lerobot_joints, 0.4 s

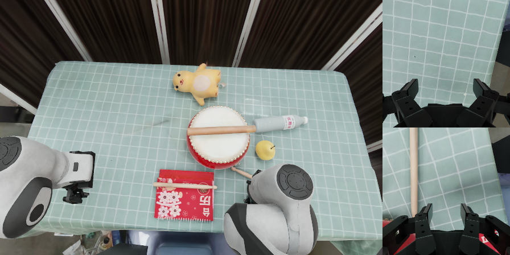R joints -1 -8 10 -168 4 159 65, 332 -202 91, 0 0 -100, -97 26 0, 45. L joints -13 -26 33 -168 24 143 32, 314 331 150, 0 0 -100, -98 -18 0, 85. Camera 262 -3 827, 36 3 -93, 11 -99 1
{"right_j1.pos": -1.1, "right_j2.pos": -8.3, "right_j3.pos": 10.5, "right_j4.pos": -167.8, "right_j5.pos": 3.8, "right_j6.pos": 159.4, "right_j7.pos": 65.5, "right_grip.pos": 53, "left_j1.pos": -13.0, "left_j2.pos": -26.3, "left_j3.pos": 33.0, "left_j4.pos": -167.9, "left_j5.pos": 23.8, "left_j6.pos": 142.7, "left_j7.pos": 32.3, "left_grip.pos": 100}

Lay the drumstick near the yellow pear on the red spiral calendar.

{"right_j1.pos": -6.0, "right_j2.pos": -0.1, "right_j3.pos": 6.4, "right_j4.pos": -160.2, "right_j5.pos": 0.3, "right_j6.pos": 159.9, "right_j7.pos": 62.2, "right_grip.pos": 53, "left_j1.pos": -13.0, "left_j2.pos": -26.3, "left_j3.pos": 33.0, "left_j4.pos": -167.9, "left_j5.pos": 23.8, "left_j6.pos": 142.8, "left_j7.pos": 32.2, "left_grip.pos": 100}
